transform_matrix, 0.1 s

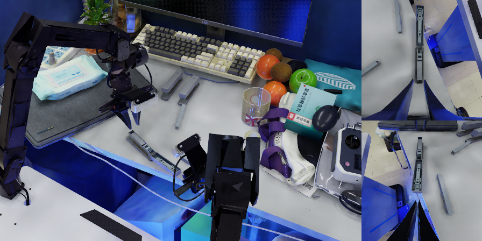R 250 -68 42, 19 74 -65, 96 -27 -2, 0. L 314 140 67, -20 -41 -89, -96 28 8, 20. Camera -461 -510 1024, 61 39 -69, 54 -84 0
right matrix: 0.186 0.963 0.195 0.250 0.622 -0.269 0.735 -0.068 0.760 -0.016 -0.649 0.042; gripper: 0.000
left matrix: -0.218 -0.955 -0.198 0.314 -0.866 0.284 -0.412 0.140 0.450 0.082 -0.889 0.067; gripper: 0.020

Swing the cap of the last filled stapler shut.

right matrix: 0.186 0.963 0.194 0.250 0.624 -0.268 0.734 -0.068 0.759 -0.015 -0.651 0.042
left matrix: -0.222 -0.952 -0.213 0.323 -0.806 0.301 -0.509 0.176 0.548 0.059 -0.834 0.068; gripper: 0.019
